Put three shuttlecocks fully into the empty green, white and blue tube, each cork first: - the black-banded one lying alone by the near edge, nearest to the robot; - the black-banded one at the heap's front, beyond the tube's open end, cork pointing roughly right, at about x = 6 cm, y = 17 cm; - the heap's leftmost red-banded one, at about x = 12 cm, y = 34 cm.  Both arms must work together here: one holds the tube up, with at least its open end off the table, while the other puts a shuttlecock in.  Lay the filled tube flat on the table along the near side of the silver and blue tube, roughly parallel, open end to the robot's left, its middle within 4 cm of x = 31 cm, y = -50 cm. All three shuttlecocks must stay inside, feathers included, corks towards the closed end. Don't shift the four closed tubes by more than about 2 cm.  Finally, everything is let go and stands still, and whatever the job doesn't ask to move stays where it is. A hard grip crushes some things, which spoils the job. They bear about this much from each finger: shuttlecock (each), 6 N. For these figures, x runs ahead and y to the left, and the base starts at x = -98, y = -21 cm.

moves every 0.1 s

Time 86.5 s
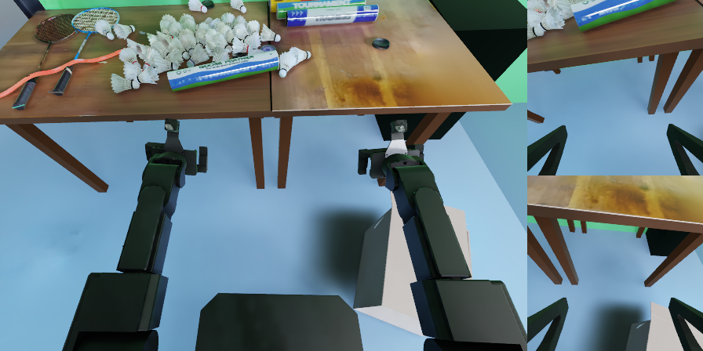C559 R576630348509554584599486498099e580606230 L442628352493551585599516499099e432607234

R491498496499496499486 L494498495498503501468
R486494494498492497486 L489499488496507501468
R475490488497486495492 L475492482496510503480
R469488485496483494500 L465493476495511505500
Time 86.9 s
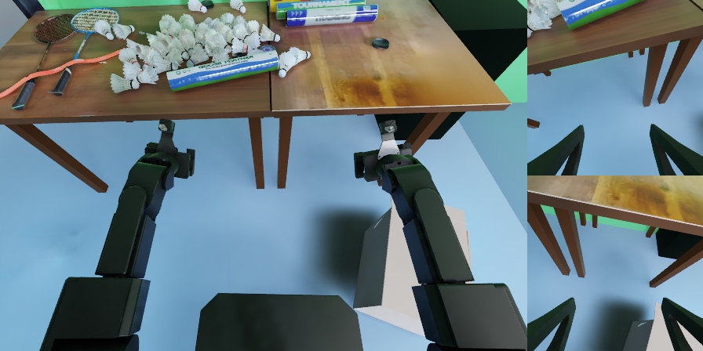C559 R568629345500558581598483513084e582606229 L439627348503556583598516485065e424604232

R469486484496482494500 L463493474494511506500
R467485485496482494500 L466491475494512505500
R466485485496482494500 L468489476495512504500
R466486484496482495500 L466491476494512505500
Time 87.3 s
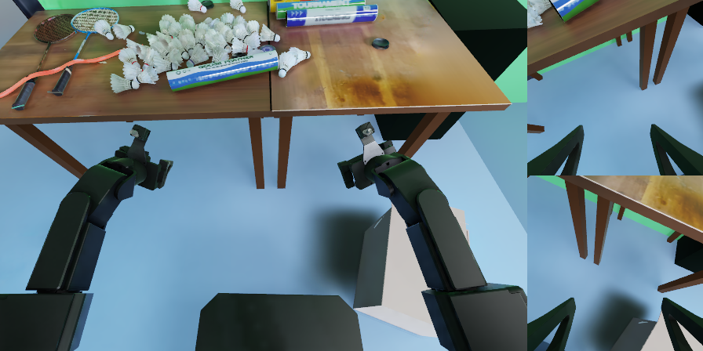C559 R553626338484566573590479539084e586605229 L428624338515564576592519466065e407596226

R466485486497482495500 L467493475494512505500
R467485487497482494500 L467492476494512506500
R466482489497482494500 L467493475493512505500
R466481489497482495500 L467493476493512505500
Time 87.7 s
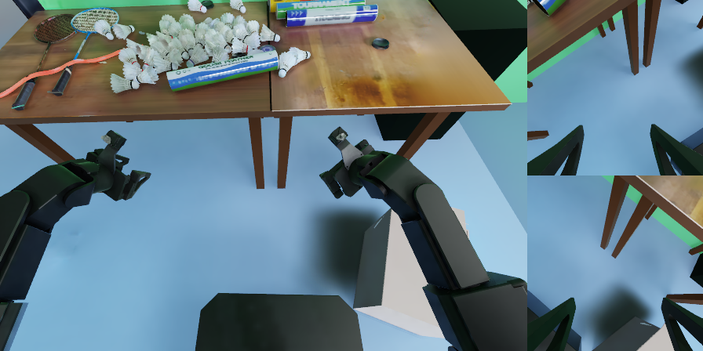C559 R541623331473573563577478560084e589603233 L419621330524570567583521448065e393585222

R467483489497482495500 L465494476493511505500
R467485488497482495500 L464497475493511504500
R467485488497482495500 L464497475492511504500
R466485488497482495500 L463497475492511505500
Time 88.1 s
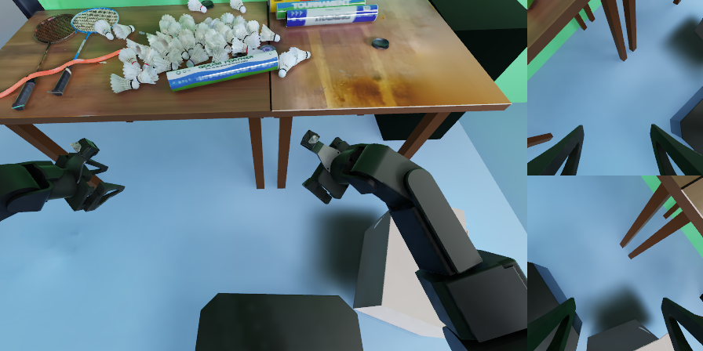C559 R527619325463580548558479579084e589602241 L409618321532577555570520431065e381571221

R465486488497482495500 L464495477493511505500
R465486488496482495500 L464497475492510505500
R461487487495481496500 L464496475491510504500
R462488488496482496500e493485541 L465497475491511504500
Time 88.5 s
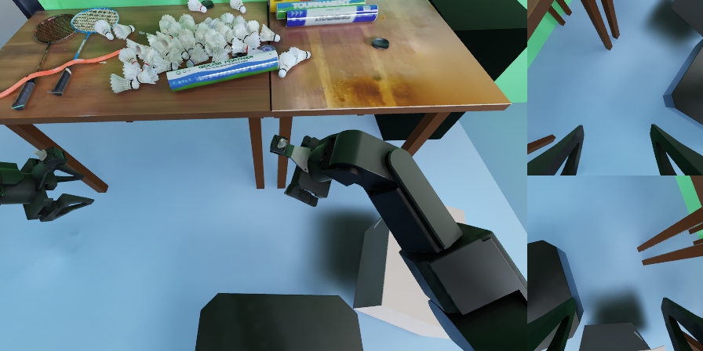C559 R511613317457586529530483594084e585599254 L396614311537584540552517416065e372556221

R464491489495483495500e495481544 L464497476492511505500
R467492487496482493500 L466498475492511505500
R468493489495482493500 L468495476492511505500
R463492486494482495500e483476544 L468493479493511504500
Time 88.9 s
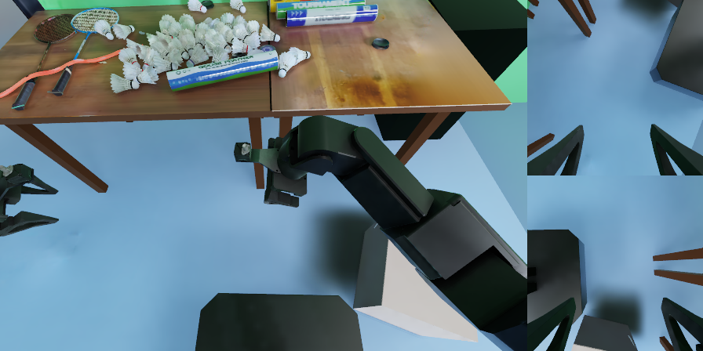C559 R500610312458590513507489599084e582594267 L386614302537589525536511407065e369547222

R462491488495483495500e483469549 L469491480493511504500e489456513
R469492490497482492500 L470491479493511504500e489448515
R473495491496485493500 L468493475491512507500
R473496490496487495500e479471533 L481494483494509502500
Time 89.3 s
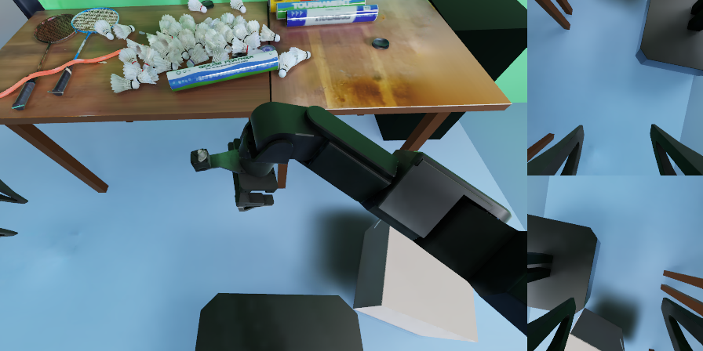C559 R484606305463593494480498598084e573582285 L374610293536593509517503402065e365529227

R484498496498492496500 L486499488496506503500
R491500500499495496500 L489499488496504502500
R494500500499498498500e497485513 L491497494498502502500e499486504
R497502501e500487511 L496498498e499490503
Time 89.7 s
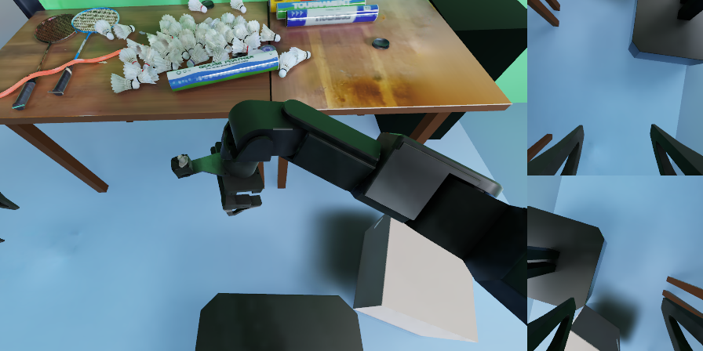C559 R479605303466594490472500596084e569576291 L371609290534594504512500401065e365525229

R503500506 L498499499
R502500504 L498500499
R502501503
R502501503 L498500499
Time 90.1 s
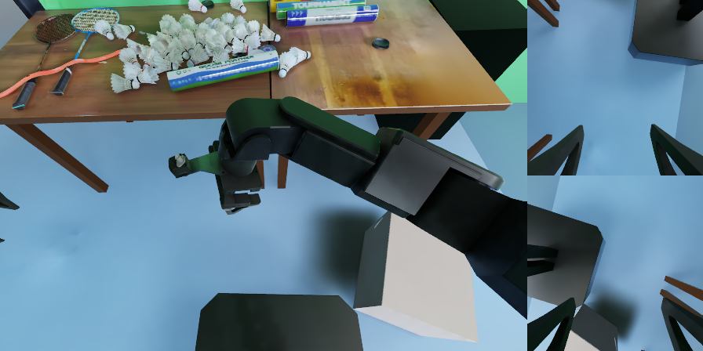C559 R478605303466594490472500596084e569575292 L371609290534594504512500401065e365524230

R502501503 L498500499
R502501502 L498500500
R502500502 L498499500
R502500501
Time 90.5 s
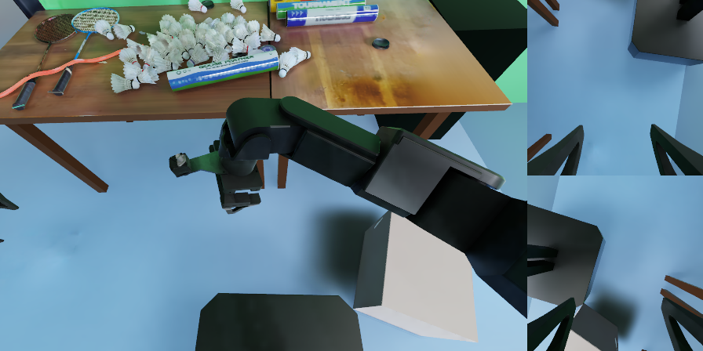C559 R479605303467594491472500596084e569575293 L370609290534594504512500401065e365524230

hold
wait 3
B505500500
B510501500
B515501500
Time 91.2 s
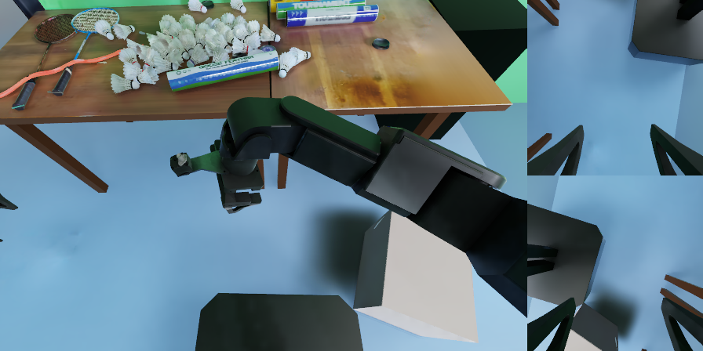C559 R479605304467594491472500596084e570574293 L370609291534594504512500401065e365524230

B518501500
B520501500
B520501500
B521502500
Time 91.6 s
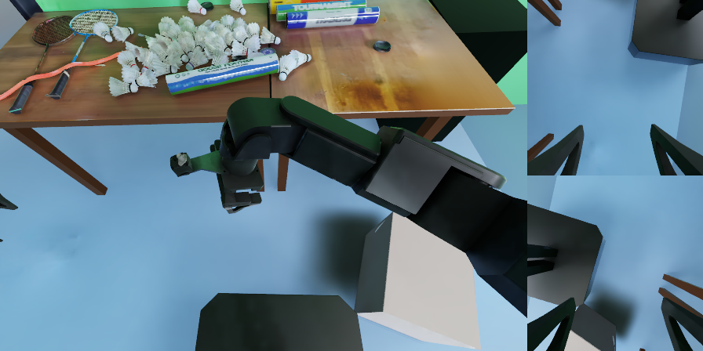C559 R479605305467594491472500596084e569575294 L370609291534594504513500401065e365524231

B521502500
B521502500
B521502500
B520502500
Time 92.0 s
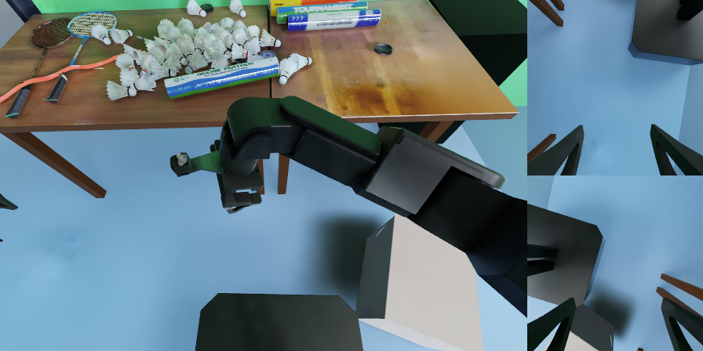C558 R479606307467594491473500596084e569575296 L370610294534594504512500401065e364525234

B520502500
B520502500
B520502500
B521502500
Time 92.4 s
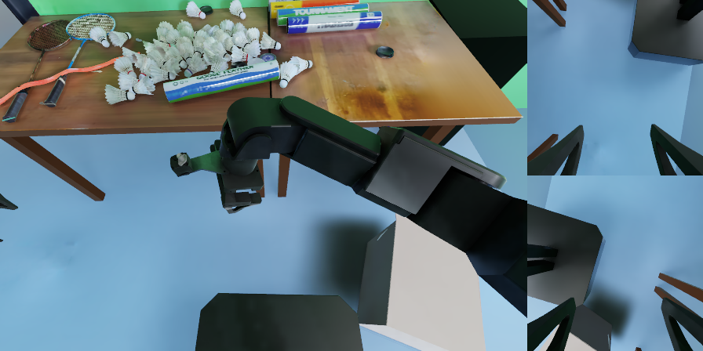C559 R477606304467594490472500596084e568575293 L368610290534594504513500401065e363525229

B521502500
B521502500
B521502500
B521502500
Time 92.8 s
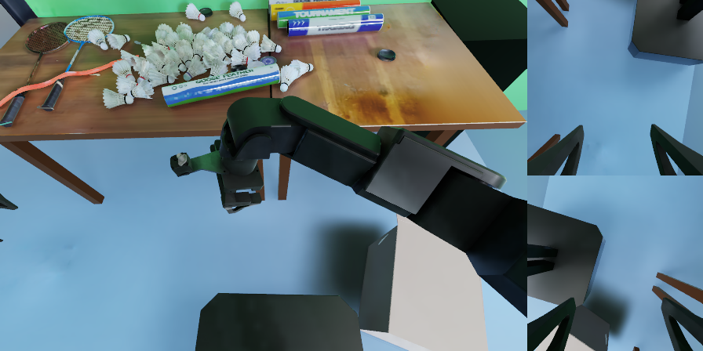C559 R478607304467594490472500596084e568577294 L369611290534594504513500401065e364526230

B520502500
B520502500
B520502500
B520502500
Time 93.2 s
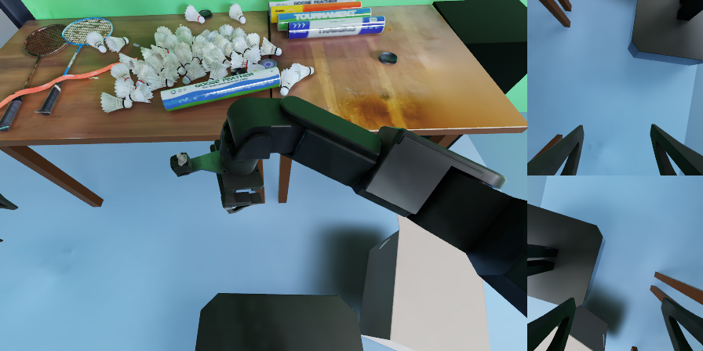C558 R479609306467594491472500596084e570578295 L370613293534594504512500401065e365528232

B521502500
B521502500
B521502500
B521502500
